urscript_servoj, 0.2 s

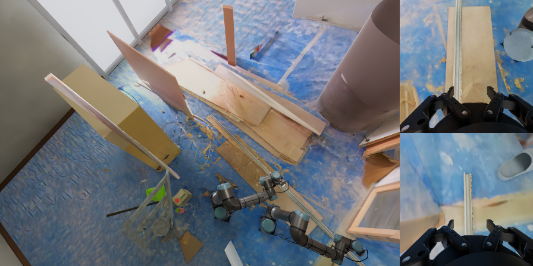R joints -10 -65 88 -122 -93 -154, 1 -918 156, -7 -14 -99, -80 59 -2, 88. L joints 32 -72 90 -112 -99 -113, 402 -250 199, -10 -13 -99, -82 58 0, 88. Camera -1 7 2595, 30 25 -92, 25 -95 -17
servoj([-0.1787, -1.1374, 1.5414, -2.1224, -1.6174, -2.6792]) # right
rq_move(0) # right
servoj([0.5500, -1.2630, 1.5774, -1.9512, -1.7247, -1.9799]) # left
rq_move(0) # left

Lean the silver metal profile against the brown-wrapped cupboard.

servoj([-0.2208, -0.9597, 1.3442, -2.1266, -1.6353, -2.7424]) # right
servoj([0.4867, -1.0591, 1.4751, -2.0892, -1.7680, -2.0479]) # left
